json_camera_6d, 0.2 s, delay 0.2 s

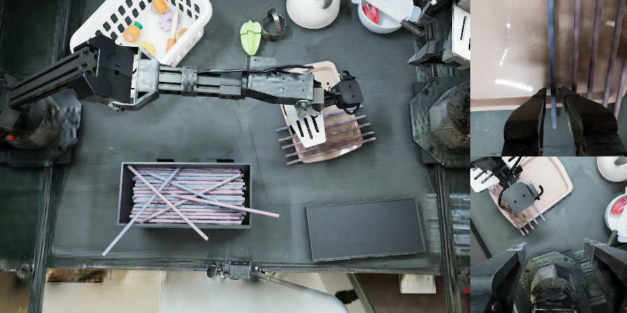R 289 -182 602, -31 10 95, 28 -94 19, 62. L 140 -74 845, 15 17 97, 28 94 -20, 12. Camera 838, -3 -21 -98
{"right": {"position": [0.289, -0.182, 0.602], "rotation": [-0.908, -0.325, -0.265, 0.282, -0.941, 0.188], "gripper": 0.062}, "left": {"position": [0.140, -0.074, 0.845], "rotation": [0.948, -0.305, -0.091, 0.282, 0.938, -0.203], "gripper": 0.012}}

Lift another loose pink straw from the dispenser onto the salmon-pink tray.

{"right": {"position": [0.289, -0.182, 0.602], "rotation": [-0.908, -0.326, -0.263, 0.283, -0.940, 0.188], "gripper": 0.062}, "left": {"position": [0.133, -0.082, 0.804], "rotation": [0.947, -0.306, -0.098, 0.283, 0.938, -0.200], "gripper": 0.012}}
